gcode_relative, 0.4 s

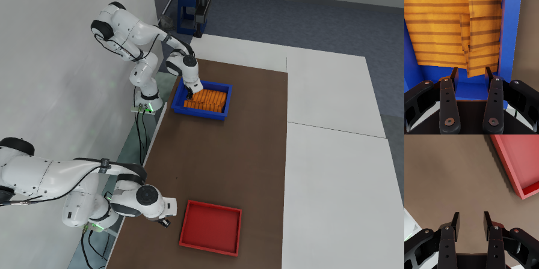R 343 -418 166, -3 0 -100, 88 -47 -3, 37. L 309 354 135, -5 19 -98, -5 -98 -19, 42. Camera 576 -625 1270, -11 53 -84, 98 21 1

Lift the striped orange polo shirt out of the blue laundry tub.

T1 G91 G1 X0.4 Y0.1 Z1.1 A-0.1 B0.1 C0.0 S37.2
T2 G91 G1 X0.8 Y-0.2 Z0.5 A0.2 B0.2 C-0.1 S42.5
